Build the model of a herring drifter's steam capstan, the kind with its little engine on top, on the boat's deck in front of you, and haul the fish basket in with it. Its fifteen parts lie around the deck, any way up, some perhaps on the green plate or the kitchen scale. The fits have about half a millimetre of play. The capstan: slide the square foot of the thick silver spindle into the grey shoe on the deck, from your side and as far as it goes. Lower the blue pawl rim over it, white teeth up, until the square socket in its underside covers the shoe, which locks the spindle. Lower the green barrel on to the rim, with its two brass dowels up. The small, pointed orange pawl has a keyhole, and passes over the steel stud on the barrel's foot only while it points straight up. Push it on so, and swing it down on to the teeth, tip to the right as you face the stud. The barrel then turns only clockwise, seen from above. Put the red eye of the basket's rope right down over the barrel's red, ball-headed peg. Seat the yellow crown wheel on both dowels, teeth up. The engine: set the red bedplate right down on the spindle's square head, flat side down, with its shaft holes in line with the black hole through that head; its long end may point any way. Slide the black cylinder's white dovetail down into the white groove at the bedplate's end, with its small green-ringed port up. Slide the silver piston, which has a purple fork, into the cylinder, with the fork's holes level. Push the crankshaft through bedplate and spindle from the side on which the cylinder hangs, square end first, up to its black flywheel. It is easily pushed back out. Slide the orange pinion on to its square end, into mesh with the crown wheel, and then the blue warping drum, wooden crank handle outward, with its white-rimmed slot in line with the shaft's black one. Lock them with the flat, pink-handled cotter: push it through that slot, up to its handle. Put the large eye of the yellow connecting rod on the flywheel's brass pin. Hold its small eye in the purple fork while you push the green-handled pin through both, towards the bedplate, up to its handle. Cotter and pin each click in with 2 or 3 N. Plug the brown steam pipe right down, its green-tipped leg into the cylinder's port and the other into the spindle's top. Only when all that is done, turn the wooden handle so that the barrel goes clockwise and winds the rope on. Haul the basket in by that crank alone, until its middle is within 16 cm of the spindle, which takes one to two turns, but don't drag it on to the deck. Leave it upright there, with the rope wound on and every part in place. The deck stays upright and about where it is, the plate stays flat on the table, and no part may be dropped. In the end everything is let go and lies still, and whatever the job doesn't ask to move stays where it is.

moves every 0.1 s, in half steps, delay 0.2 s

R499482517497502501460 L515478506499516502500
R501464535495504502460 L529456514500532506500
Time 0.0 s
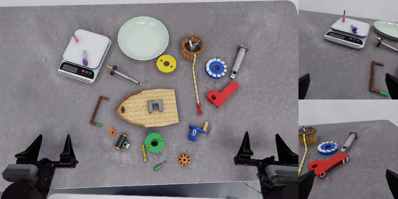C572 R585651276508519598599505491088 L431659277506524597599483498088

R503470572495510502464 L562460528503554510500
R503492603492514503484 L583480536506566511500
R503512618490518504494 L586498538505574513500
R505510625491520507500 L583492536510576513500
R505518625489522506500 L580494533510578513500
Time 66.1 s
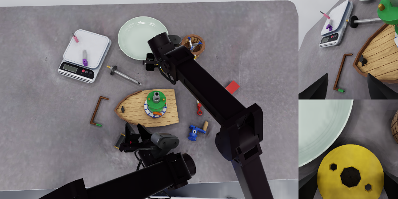C572 R520679350503588547600501492076 L484661284454537581571570509052

R487396410472492542490 L465544486428522507512
R487400400465490548490 L485540489431536500500
R487398395464490552490 L497536492435546495500
R484398392460488555490 L512526498444556488500
R481398388459486559490 L521518502452562485500
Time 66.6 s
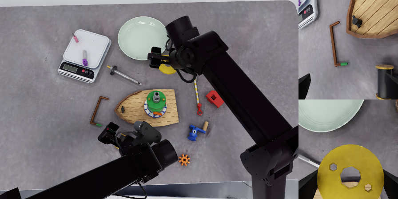C572 R518655333473591531595530495076 L474667279461572558566565463086

R481398388459486559490 L527508507465568481500
R479396388459488557490 L533500509472574478500
R478398389464488552490 L538488513484576476500
R479400392465488548490 L541478517494578474500
R479412403473490539490 L541468517504580474500
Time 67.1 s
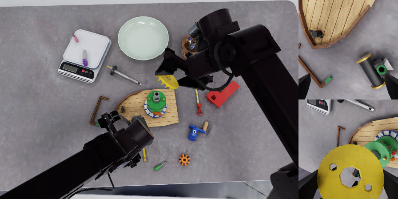C572 R513632309433574501574566488076 L476670279496591540542538418086

R477424413478494532490 L540460519511580472500
R468460435484496524490 L538452518521578474500
R460490455488496519490 L536446517528576475500
R474502479494498510490 L533440516536574476500
R489494491498498506490 L529436514540572475500
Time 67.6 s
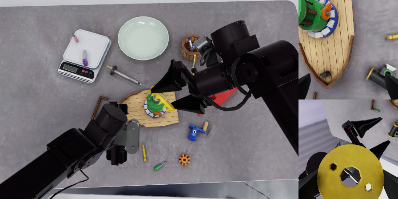C572 R507619290417554486556580478076 L483663283535587534496538408086

R497486497 L526432511546568478500
R498486495 L522430509551566480500
R499490493 L519426506555562482500
R499490493 L516424504559560483500
R500492496 L511424500561556484500
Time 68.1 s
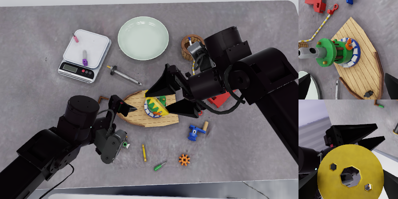C572 R505620289416552484554581477076 L487651286562571533464563431086

R500494496 L508424497564554485500
R501496498 L505426493567552484500
L502426490569550485500
L501426487572544488500
L502426486574542489500
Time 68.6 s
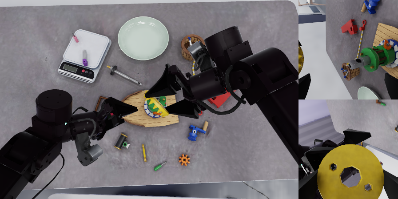C572 R505619288416551484554581477076 L489633287584546529455589490086

L502432486572538488500
L500436485571536490500
L511442494559528492500
L523448503549522492500
L540464514530512495500
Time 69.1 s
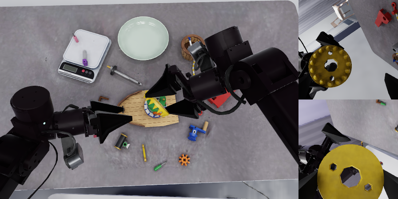C572 R505619288416551484554581477076 L490618284594526522466581548086

L549480518514506497500
L533490516507502499500
L511492509
L503490503
L501488503
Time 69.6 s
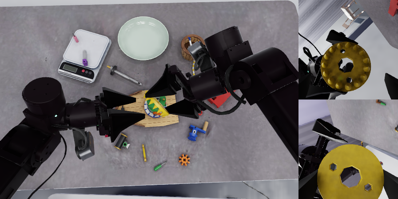C572 R505618288416551484554581477076 L498614286596522518472573562086

L501490503
L501490503
L501494503
L500496500
hold
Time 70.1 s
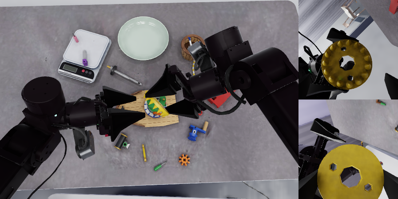C572 R505618288416551484554581477076 L498613287596521519472572563086

hold
L516500504
L531504508498500499500
L541506510
L541508510
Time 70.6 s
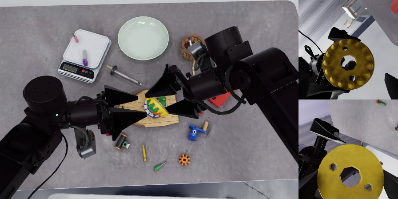C572 R505618288416551484554581477076 L500613287596520518473572563086

L539506511
L534506512
L519502508
L507500503
hold
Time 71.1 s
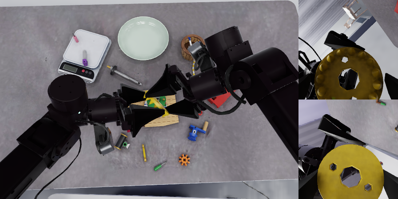C572 R505618288416551484554581477076 L508615289596520517473573563086

hold
hold
L501500503500500500460
L499500502500500500460
L500500500500500500460
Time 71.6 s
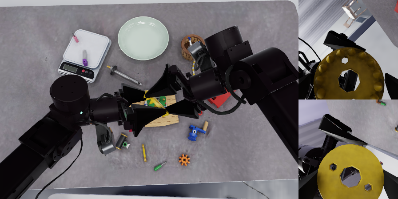C572 R505618288416551484553581477076 L509614289596520518473573563081

L500500500500500500460
L500500500500500500460
hold
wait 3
R498500499500500500514
R498500499500500500513
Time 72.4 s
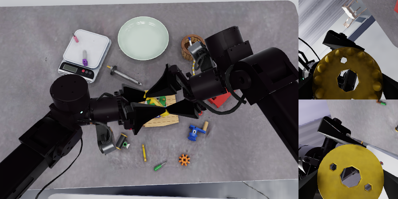C572 R505618288415551484553581477076 L509615289596521518473573563076

R500500500502500501511
hold
hold
hold
hold
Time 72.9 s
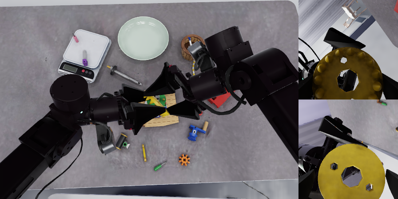C572 R504618288415551484553582478087 L509615289596521518473573563076

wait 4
R516490502
R534482507
R553470509
R562468506
R546472504512494503500
R529480503528488505500
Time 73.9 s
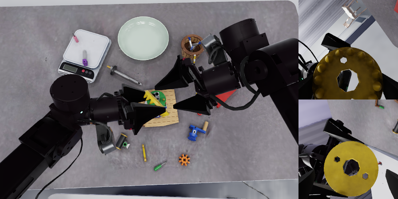C572 R512614290415551486553582477087 L509615289596521518473573563076

R521512511549482507500
R527542518561482510500
R527556524571480512500
R524554527576478514500
R518548525578476515500 L500484504484492502490
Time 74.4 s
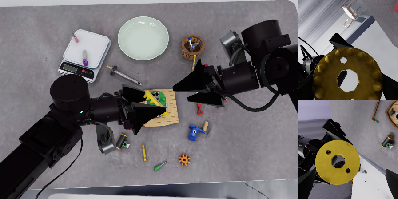C572 R520617294414551493550586507087 L509615289596521518473573563076

R517546522579478513500 L501468509468486504490
R517544522579478513500 L500494522449476509490
R517542522579478513500 L499530530435470510490
R515544521578476515500 L498556532427466513490
R516546519578476515500 L497554529425466515490
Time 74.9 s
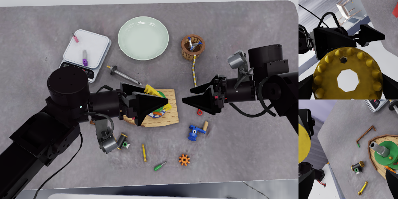C572 R525629299410543507538570560087 L509611292594527523466583544076

R514546519576478514500 L496546524426466513490
R512550518573478513500 L497548523426466513490
R504548517566480512500 L497550518425464515490
R500548515558484511500 L498550516425464515490
R487542510546486508500 L497550514423466514490
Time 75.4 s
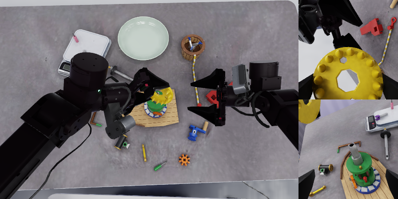C572 R529640303405530513521529593087 L509623299583550524453586483076

R480536507538488507500 L495550513424466512490
R482518501524492505500 L493552512423464514490
R491502501511496505500 L493550512425464515490
R496496498 L494552510427466513490
R497498497 L493554508427468513490
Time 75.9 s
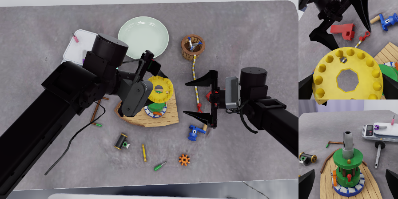C572 R526649305403522513513500599087 L508633303572569511458556429076

R498500495 L495552502433472509490
R498500495 L497550497441474508490
R497500497 L499542493452480506490
R497502497 L499538493461484506490
L499524493475490503490
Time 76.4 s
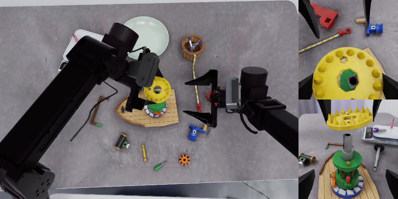C572 R526648305403521513513499599087 L507645304564576492475511404076

L499510493487496499490
L500500496494500498490
L500502496
L500502496
L500502496
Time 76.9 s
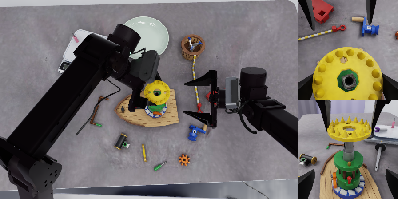C572 R526648305403521512513500599087 L507649304563576487481499402076

hold
hold
hold
hold
hold
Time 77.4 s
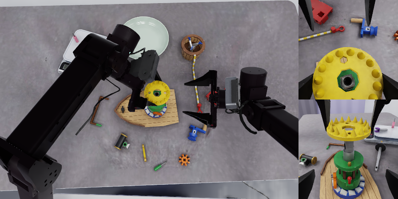C572 R526648305403520512513500599087 L507649303564576486480498402076

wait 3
L499500502500502500490
L499498502499504502490
L499508502
L500518500
L500528500
L500528504
L500526504
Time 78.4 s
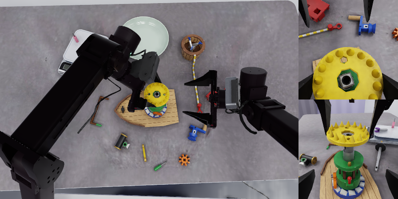C572 R526648305403520512513500599087 L507652303563576483479496402076

L500524504
L501516503
L501506503
L501502503
L499504502
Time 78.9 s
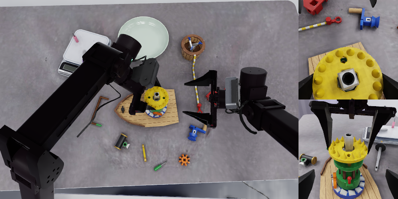C572 R526648305403520512513500599087 L507659303563576483479496402076

L499504502
L499504502
hold
L500496500
L500494500
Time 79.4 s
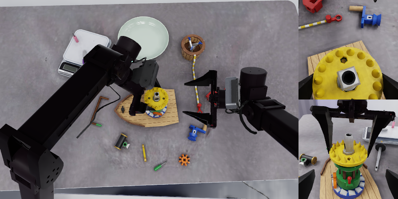C572 R526648305403520512513500599087 L507661303563576483479496402076

L500494500
L500494500
L500494500
L499494502
hold
hold
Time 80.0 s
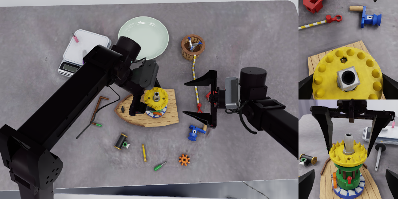C572 R526648305403520512513500599087 L507661303563576484479496402076

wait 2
L500502500503502499490
L502502501503502497490
L501508503
L501512503
L502514501
L502514501
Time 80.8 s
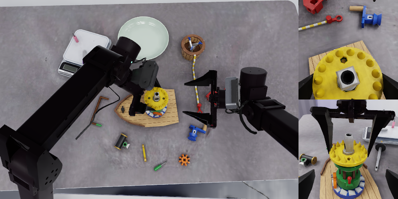C572 R526648305403520512513500599087 L507661303563576484478498402076

L502508501
L502504501
hold
hold
hold
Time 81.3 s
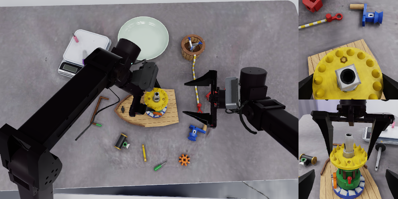C572 R526648305403520512513500599087 L507663303563576484478499402076

hold
L500502500498500499514
L500502500498500499509
L500502500498500499507
hold
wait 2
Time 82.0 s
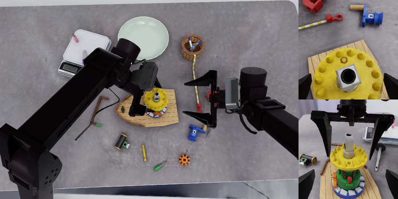C572 R526648305403520512513500599087 L507663303564575484478498402084

hold
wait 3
R513484505503490488460 L486484503
R527468509506480474460 L472466506
R549496507508470460460 L456446508
R566542501508464449475 L449432507
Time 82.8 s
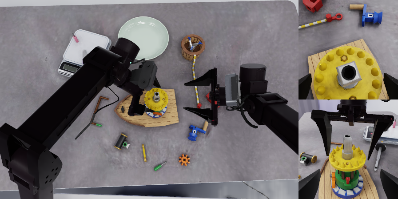C572 R527645307403524509509497600064 L506662304564575484478498402084

R570566494506456442488 L458442502
R567560495511452442500 L467460497
R562556495510452444500 L483482495
R562558497509456445500 L495492496
R554560496507462451500 L502496496
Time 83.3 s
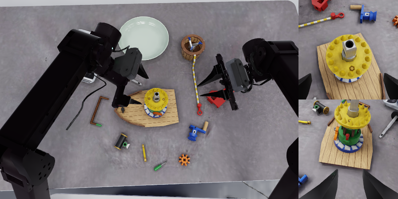C572 R539654311422561488477490597031 L496651306564575484478498402084

R544558494505466457500 L502496496
R522556489503472467500 L502496496
R507554483501478472500 L502496496
R499532487500486485500 L501496498
R501514492499494493500
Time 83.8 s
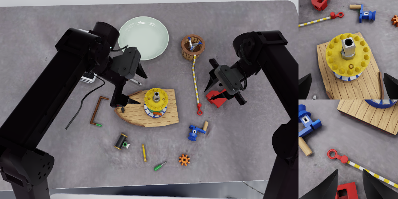C572 R547669311452584477450495586031 L496651306564575484478498402084

R507502494
R507500492
R506500492
R504500491
R504500491
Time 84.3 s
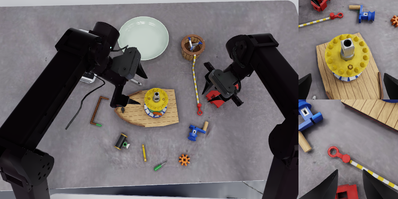C572 R547672311457587476446497584031 L496650306564575484478498402084

R502498494
hold
hold
hold
hold
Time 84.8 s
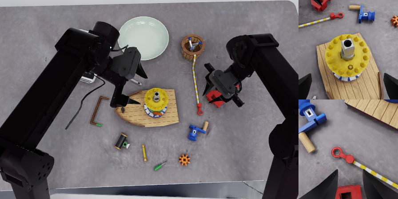C572 R547672310457587474446499584031 L496650306564575484478498402084

R493516495
R486532492499498502500
R480544492
R476548495
R480542496
R483532499
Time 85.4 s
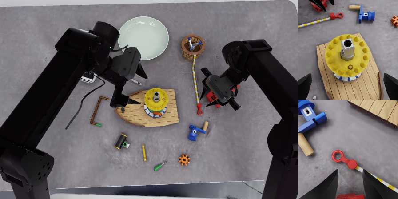C572 R546677308458586473445499583031 L496650306564575484478498402084

R488516502
R491506501
R493500501
R494500500
R494500500
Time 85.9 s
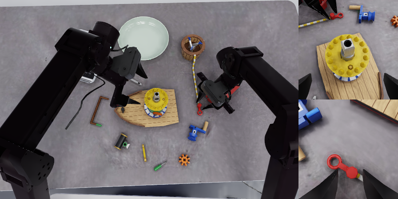C572 R544683307458587473445499583031 L496650306564575484478498402084

R494500500
R495498502
hold
hold
hold
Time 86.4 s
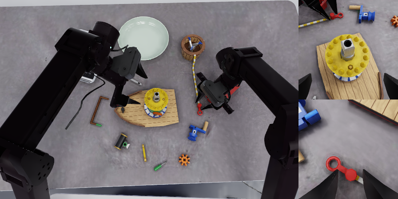C572 R543683307457586473445499584031 L496650306564575484478498402084

R499498502502500501470
R500498500502500501470
R500500500500500500484
R501502498501500498489
R501502498501500498489
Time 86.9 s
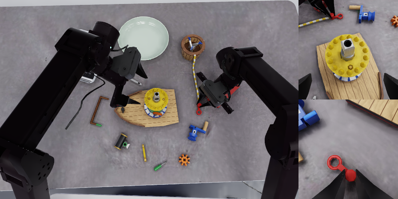C572 R543683307456586474445498584013 L496650306564575484478498402084

R502502501501500498489
hold
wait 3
R502478501500502500490 L503482488503486493500
R502456501500506500490 L505464478507472483500
R482428501497524501490 L511478468511454472500
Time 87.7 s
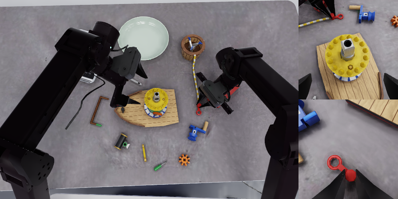C572 R542683307456586474446498584013 L496650306564575484478498402084

R462414502497540501490 L515508463514444465500
R432418502496556505490 L516528466513436462500
R413426507495566507490 L516524476517432459500
R407450511495564507490 L516518483519428458500
R410466515497558507490 L512514486519426458500
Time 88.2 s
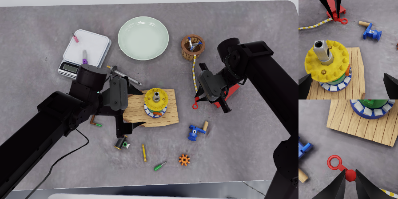C572 R536667309454588487469498595013 L498653292578560516516505401084

R426494513498544506490 L508514486517428457500
R441512512500532504490 L506512485517430457500
R469512511501518503490 L506514492517436459500
R487500512501510503490 L503518497515442463500
R496494509 L503516514515450469500
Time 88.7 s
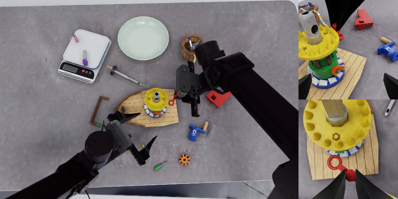C572 R520664310450587502503500600013 L502663284572537559562504422084

R497496507 L504514528513458473500
R495496507 L498498525510474480500
R495496507 L494486515506486485500
R496496505 L493484508504492491500
R497496503 L491492505502494496500
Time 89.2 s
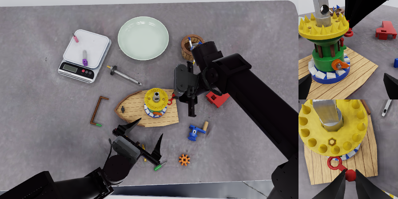C572 R519664311451587503506500600013 L504669286557522579581498442084

L492494503503494497500
L492494503503494497500
L495496502
L496498500
hold
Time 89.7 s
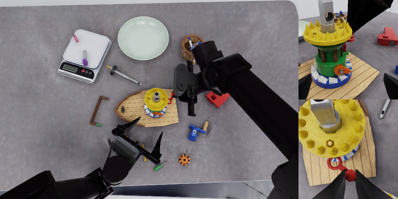C572 R519664312450587504506499600013 L504668286556519581582497443084

hold
hold
hold
hold
hold
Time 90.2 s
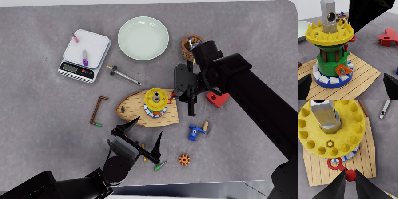C572 R518663312450586504506499600013 L503668287555518581583497444084

R500502500500484500490
R500502500498470499490
R498506495496476498490
R496508490496488498490
R490504492
R485504494
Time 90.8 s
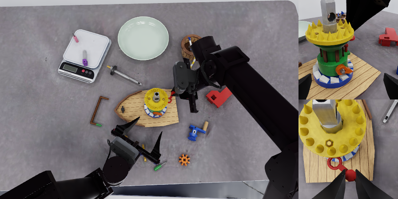C572 R518663313449586498495499600013 L503668287555518581583497444084

R484506496
R486506497
R490508498
R494510498
R497512497
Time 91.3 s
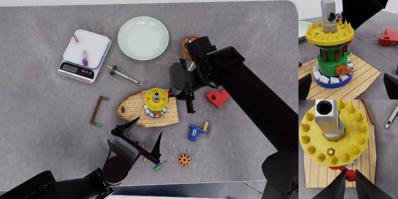C572 R515664312449586497494500600013 L503668287555518581583497444084

R497514497
R498516495
R498520495
R499520497
R499522497
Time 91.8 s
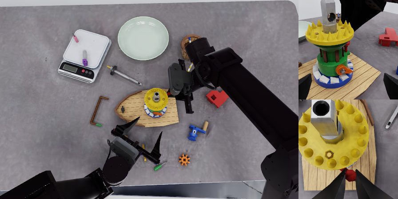C572 R514665312449586497494499600013 L503668287555518581583497444084

R499520497
R499520497
R502516496
R502512496
R502508496
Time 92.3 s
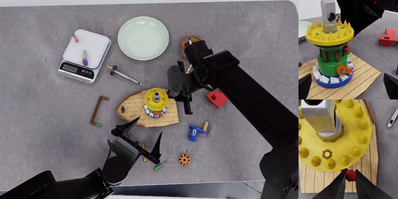C572 R514668312449586497494499600013 L503668287555518581583497444084

R502508496
R502508496
R502506496
R502506496
R501504498
R501504498
R501504498
R501504498
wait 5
R501502498499500497514
R501502498499500497509
R501502498500500500506
